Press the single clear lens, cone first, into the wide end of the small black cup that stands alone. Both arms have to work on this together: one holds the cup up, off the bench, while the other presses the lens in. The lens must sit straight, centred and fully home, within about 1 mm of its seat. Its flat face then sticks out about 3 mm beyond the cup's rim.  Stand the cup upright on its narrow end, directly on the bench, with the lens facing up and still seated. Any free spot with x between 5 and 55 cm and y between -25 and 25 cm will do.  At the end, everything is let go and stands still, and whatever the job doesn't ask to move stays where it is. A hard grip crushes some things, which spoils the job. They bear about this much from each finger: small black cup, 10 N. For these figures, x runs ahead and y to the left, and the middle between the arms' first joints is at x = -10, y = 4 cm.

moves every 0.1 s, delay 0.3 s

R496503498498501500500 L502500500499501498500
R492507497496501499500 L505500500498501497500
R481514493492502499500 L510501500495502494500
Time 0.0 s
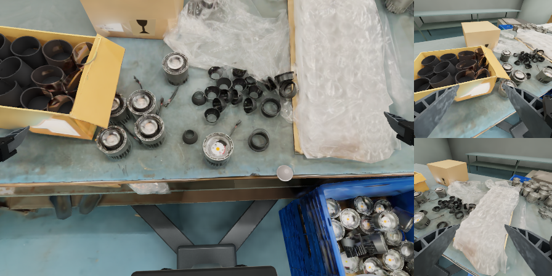C569 R604633320470559575592498539082e617599194 L404637312529560574593499464083e397609189

R474520490488504498500 L515500500493503491500
R479514493492502499500 L509499501495502494500
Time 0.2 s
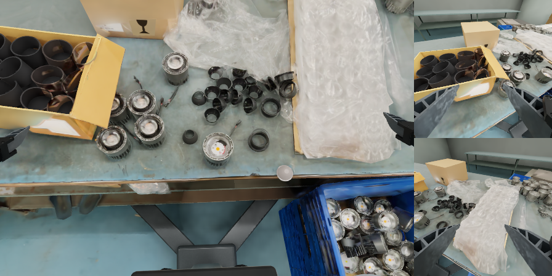C569 R603634320471561574593498538082e617598194 L405637312531561573593496463083e396609190

R479513494492501499492 L509499501495502494495
R476519491489504498492e506491510 L514500500493503491495
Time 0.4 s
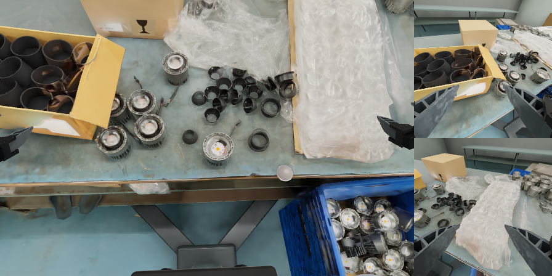C569 R599639317475568569594500534082e617598195 L408637312537562569592488462083e395608191

R470519491489502498495e508487513 L514500501493504491500
R471522489487502498495 L514500501493504491500e492487513
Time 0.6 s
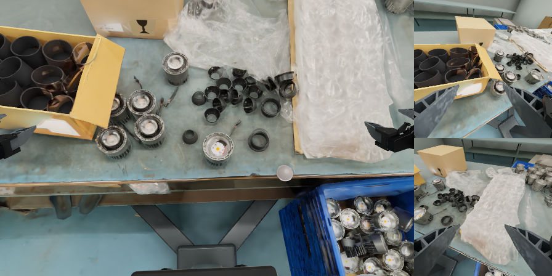C569 R597641316478571566595501532079e617598196 L410637312540563567591483461081e394607193

R471523489486503498495 L515500500492503490500e492486513
R470521490488502498500 L513502499492503492500
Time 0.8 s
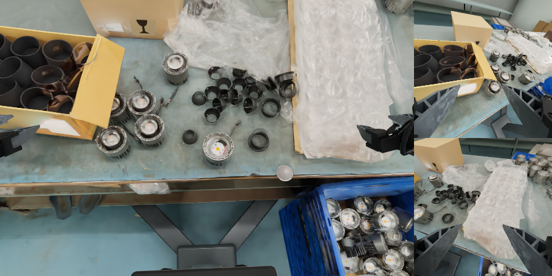C569 R592644315480575563596502529075e618597197 L412637312545563564589477460079e393606195

R470519490489502497495e511485530 L513502500492503492495
R469521489487503498495e512483537 L515501500492503490495
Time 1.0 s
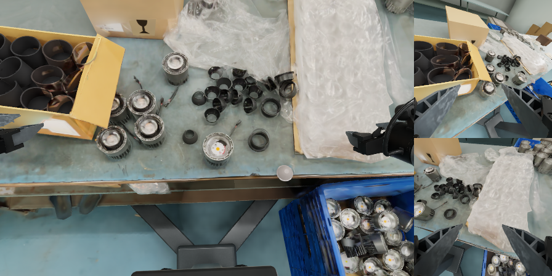C569 R588649312483581556597503525072e620595201 L415637312551562560586468459079e391604198

R471523488487502498500 L514501500493503491500
R471522490487502498495 L514501500493504491500
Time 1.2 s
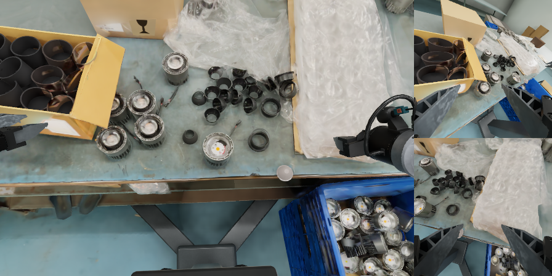C569 R581653310487587548598503521068e622593208 L419637312557561554582459460077e389602201

R470522490487502498495 L516500500492504490500
R471520491488501498500 L514501500492503491500
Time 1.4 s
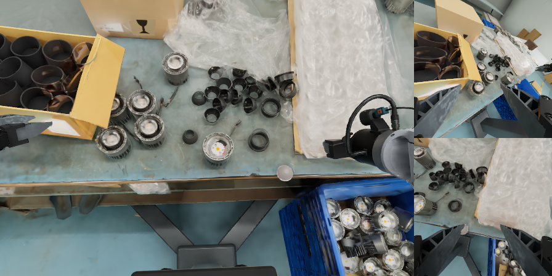C569 R577657308489590542598504518066e624591213 L421637312562560551579453460074e389601203

R474524492488503498500 L514502499492503491494
R475528493487504498500 L516502499491504490494
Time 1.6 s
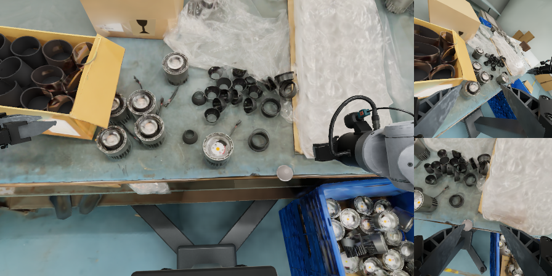C569 R571662305492595531599503514061e625591224 L425637312569557545573444461074e387599206

R478525493488502498500 L514502499492503491500
R482526496488502498500 L516502500491504490500
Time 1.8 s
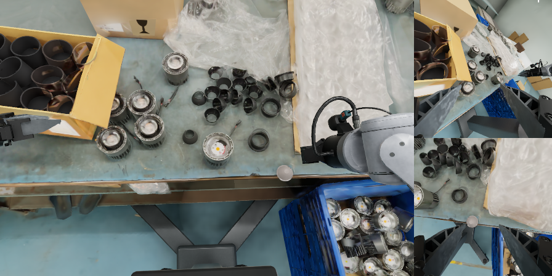C569 R567665303494596526599503512061e625591231 L427636312572555542569439462073e387598209

R484531497487504498500 L519501499489505487500
R488526498489503498500 L521502499488505487495
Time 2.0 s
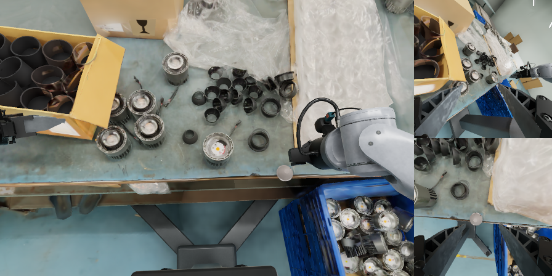C569 R563670302496598517600502508061e624592240 L431636312577552537563432464069e386597212

R492518499493501499500 L521503499488504487495
R497508500497500499500 L521503499488505486494
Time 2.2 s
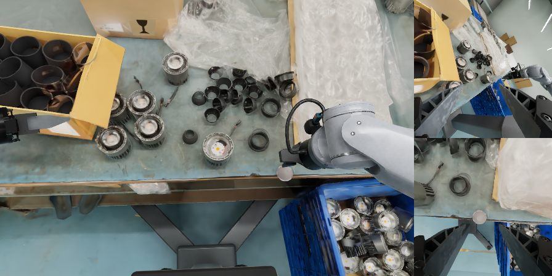C569 R560676301498600509600502505061e622593248 L434636312583547532556424466069e385595216

R499503499 L521504499488505486500
L521504499488505487500
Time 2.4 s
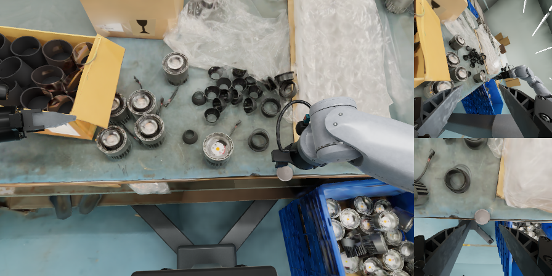C569 R558680300499600502600501504061e620595254 L439636312588540526547416471066e385593221

L522504499488505487500
L513504499493503493500
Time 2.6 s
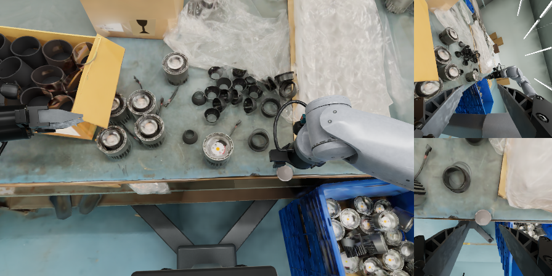C569 R557681300500600500600500504061e619595256 L443635312593532520536410476063e385591226

L511504499494503494495e505490522
L512501500493503492495e507488527
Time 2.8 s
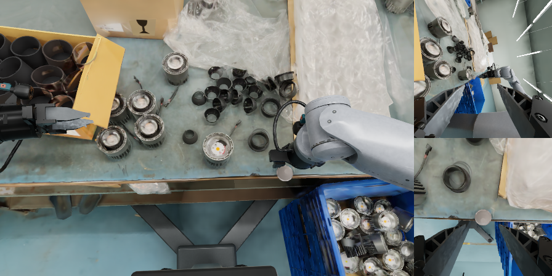C569 R557681300500600500600500504061e619595256 L447635312596523515525405482062e385590232

L513502500493504493500
L508501500496502496500
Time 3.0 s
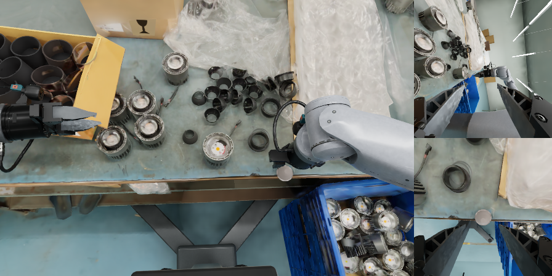C569 R557681300500600500600500504061e619595256 L450636312598518512519403486061e386589237

L506503499496502497500
L506501499496502496500e506493516
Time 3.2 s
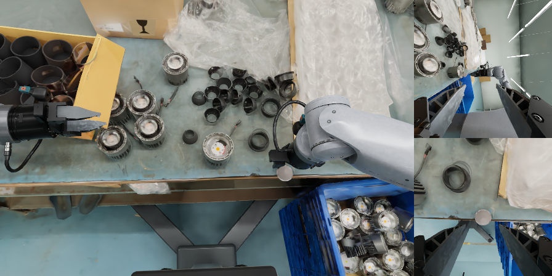C569 R557682300500600500600500504061e619595256 L453636312599512509513401490058e387587242

L507502500496502496500e507492518
L506502500497501497500
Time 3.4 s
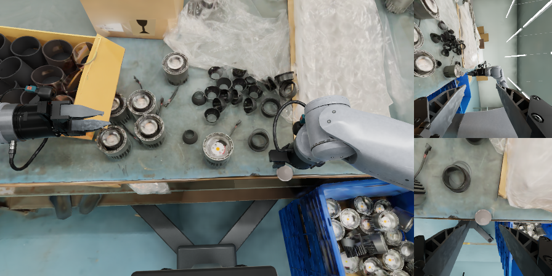C569 R557682300500600500600500504061e619595256 L454636312599509507510401492058e388586245

L505500500498501497500
L503502499
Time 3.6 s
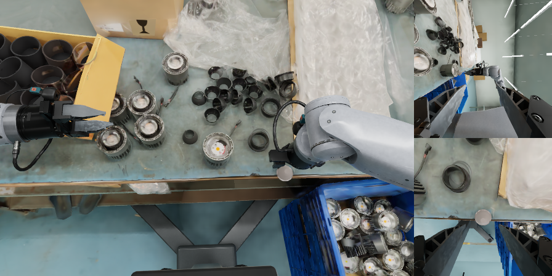C569 R557682300500600500600500504061e619595256 L455636312600506506506400495058e389585248

Re500494502 L504501500498501498500e506496511
Re500494502 L505500500497501497500e507495513
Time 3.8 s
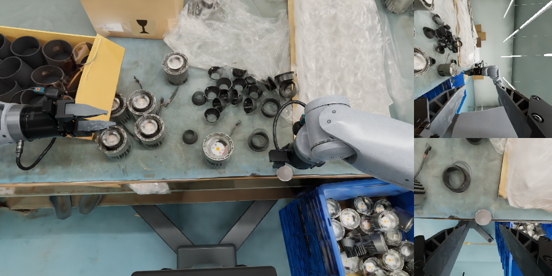C569 R557682300500600500600500504061e619595256 L456636312600504505504400497058e390584250

R500499502 L504501500
hold
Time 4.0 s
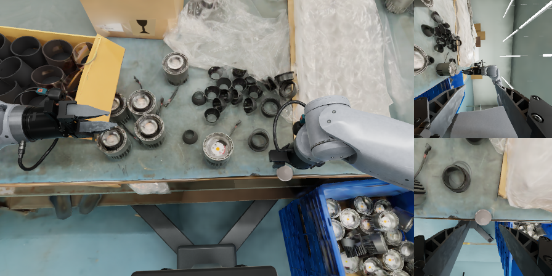C569 R557682300500600500600500504061e619595256 L457636312600502504502400498058e390584251

hold
hold
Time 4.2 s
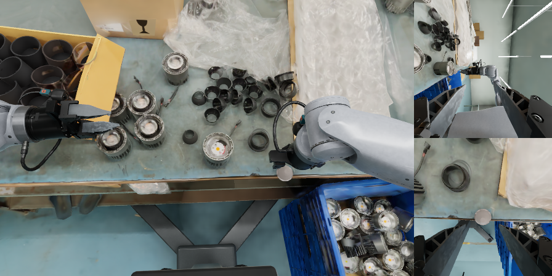C569 R557682300500600500600500504061e619594257 L458636312600500503500400500058e391584254

hold
hold
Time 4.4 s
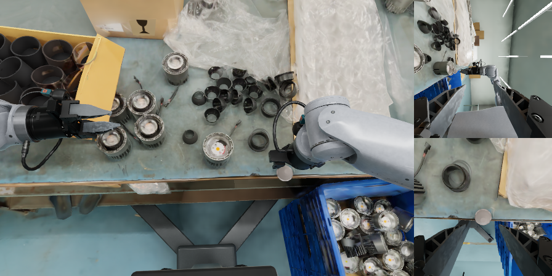C569 R557682300500600500600500504061e619594257 L458636312600500503500400500058e391583254

hold
R500506499
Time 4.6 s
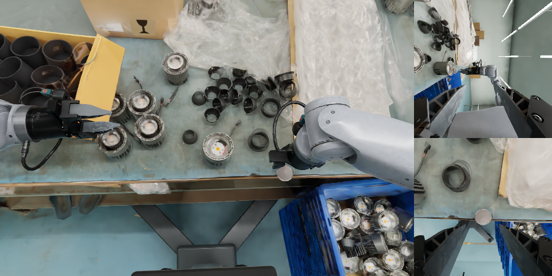C569 R557682300500600500600500504061e619594257 L458636312600500503500400500058e391583254

R501511499
R501517496
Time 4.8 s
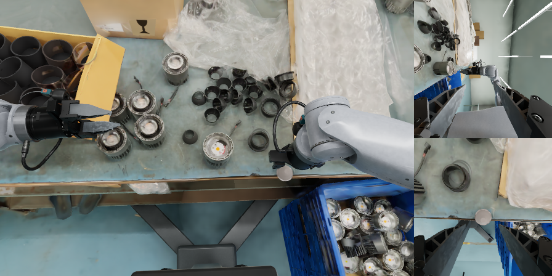C569 R557682300500600500600500504061e619594257 L458636312600500503500400500058e391583254

R501518496
R501517495
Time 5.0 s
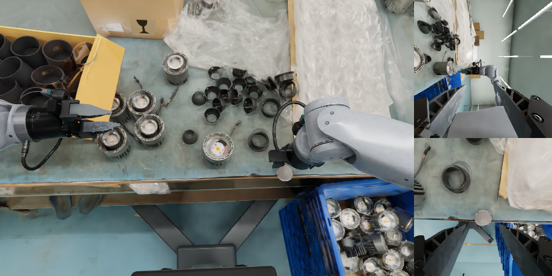C569 R557684300500600501600500504061e619594257 L458636312600500503500400500058e391583254

R501512497
R500510497
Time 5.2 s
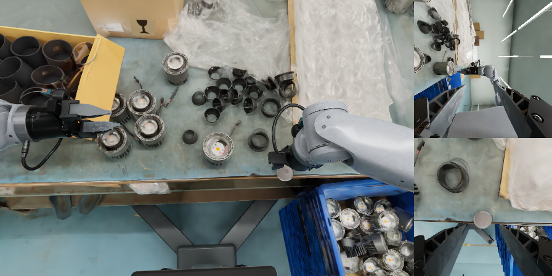C569 R557686300500600501600500504061e618595257 L458636312600500503500400500058e391583254

R500508498
R500508498
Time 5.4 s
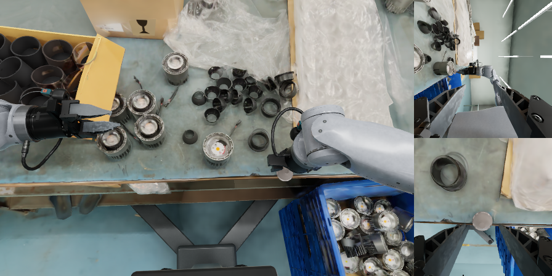C569 R558689300500600500600500504061e618596258 L458636312600500503500400500058e391583254

R500507499
R500506499
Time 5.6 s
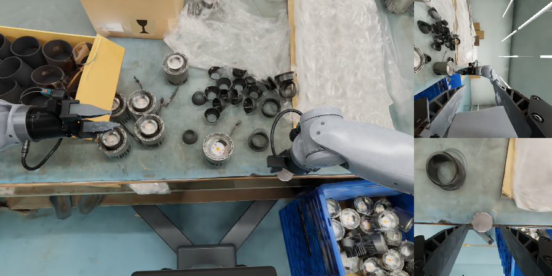C569 R558691300500600500600500504061e618596258 L458636312600500503500400500058e391583254

R500505499
R500505499
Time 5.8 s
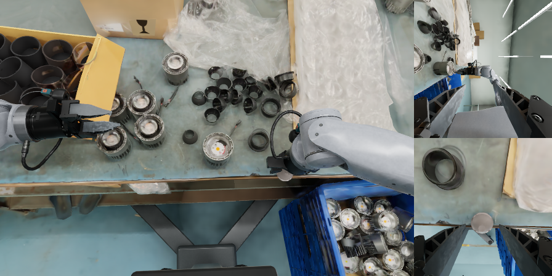C569 R558692299500600500600500504061e618597258 L458636312600500503500400500058e391583254

R500505498
R500503498500500500492
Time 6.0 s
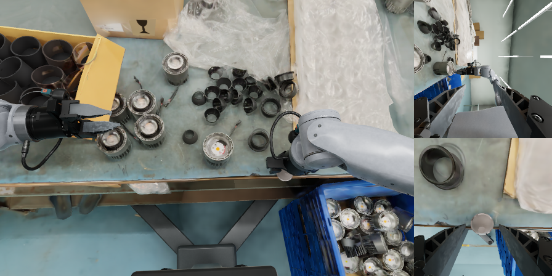C569 R558693300500600500600500504061e618597259 L458636312600500503500400500058e391583254

R500502499500500500492
R500501499500500500484
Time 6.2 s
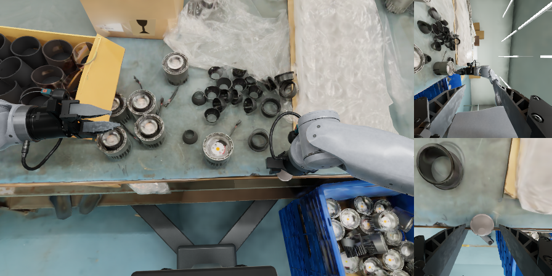C569 R558694300500600500600500504061e617597259 L458636312600500503500400500058e391583254

R500501499499500500484
R500500499499500500484
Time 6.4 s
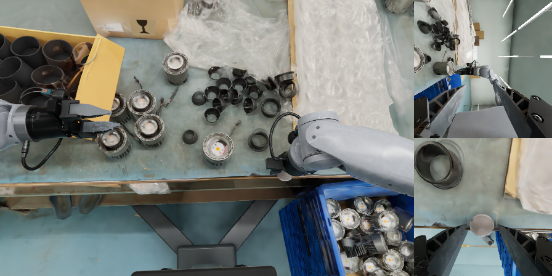C569 R558694299500600501600500504054e617597259 L458636312600500503500400500058e391583254

R500500499500500500484
R500500499500500500492
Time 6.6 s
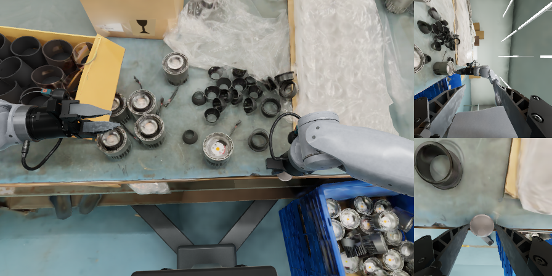C569 R558694300500600501600500504046e617597259 L458636312600500503500400500058e391583254

R500500498500500500492
R500500499500500500492
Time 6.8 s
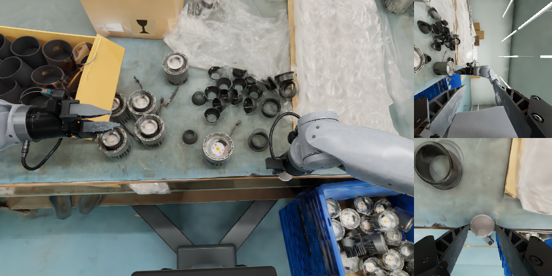C569 R558694300500600500600500503044e617597259 L458636312600500503500400500058e391583254

hold
hold
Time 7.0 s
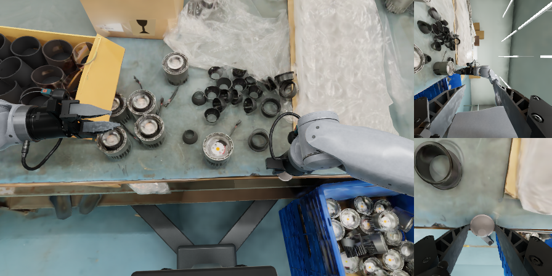C569 R558694300500600500600500504044e617597259 L458636312600500503500400500058e391583254

hold
R499496500501499502490
R497492500502498503490
R494483501505495505490
R491474503508493507490
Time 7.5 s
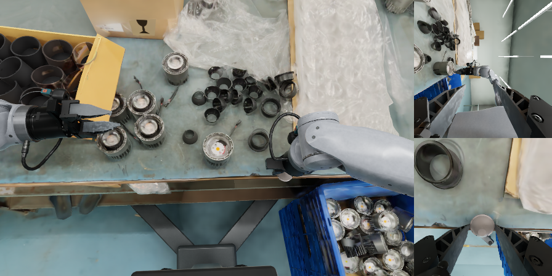C569 R558694299499600501600501504044e618597258 L458636312600500503500400500058e391583254

R490467502510491510490
R489462502511490511490
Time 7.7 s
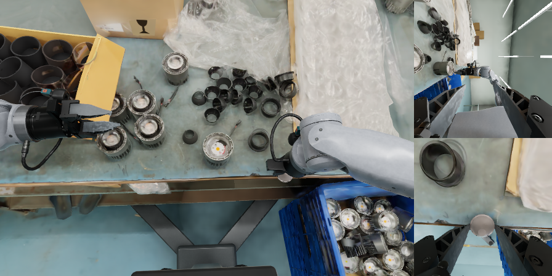C569 R556692299496600503600504508044e619596255 L458636312600500503500400500058e391583254

R487463503512490511490
R483465505512490511490
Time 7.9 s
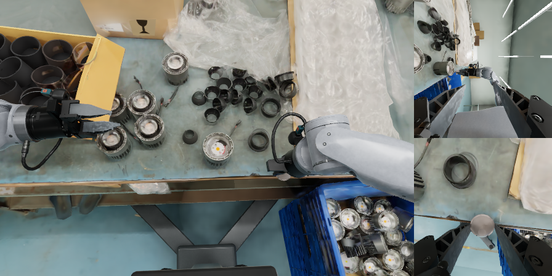C569 R554686299488599509598510515044e621595250 L458636312600500503500400500058e391583254

R477471505511490511490
R472474507512490511490
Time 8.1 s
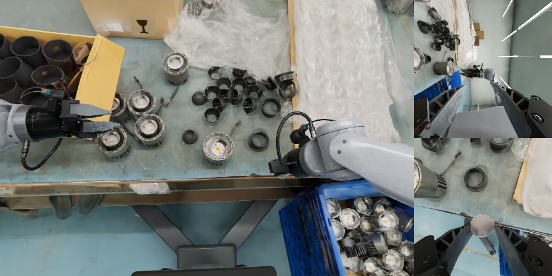C569 R551680299481597513596515522044e623593245 L458636312600500503500400500058e391583254

R469480507511490510490
R467483508510491510490
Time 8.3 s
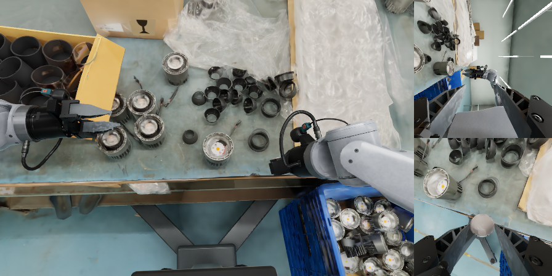C569 R546672300470593521592523532044e624592239 L458636312600500503500400500058e391583254

R476489506507493507490
R475489504507492507490
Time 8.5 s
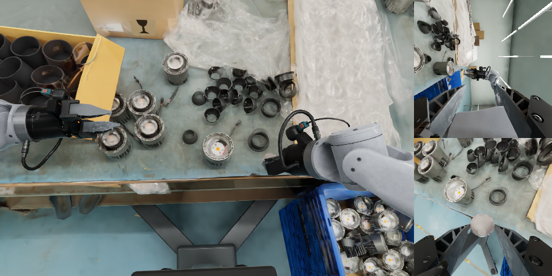C569 R541669301463590524588526539044e624592237 L458636312600500503500400500058e391583254

R469487506509491508490
R474490504506493507490
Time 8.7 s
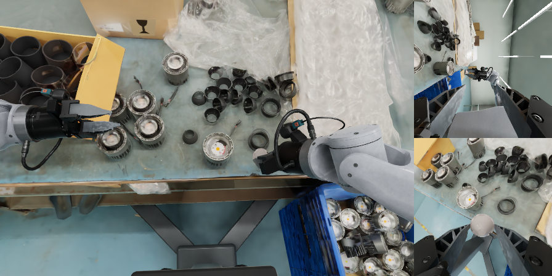C569 R534666302455585528583529547044e624592238 L458636312600500503500400500058e391583254

R473490503506492507490
R469488506509491508490
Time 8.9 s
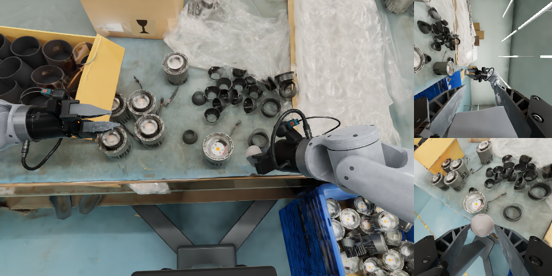C569 R529663304448580530579531553044e624592240 L458636312600500503500400500058e391583254

R476491505507493506490
R476491504506493507490
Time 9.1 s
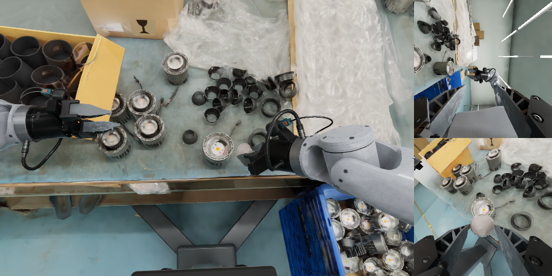C569 R525661304444577530575532557044e624593241 L458636312600500503500400500058e391583254

R470488507508491509490
R476491505506493506490
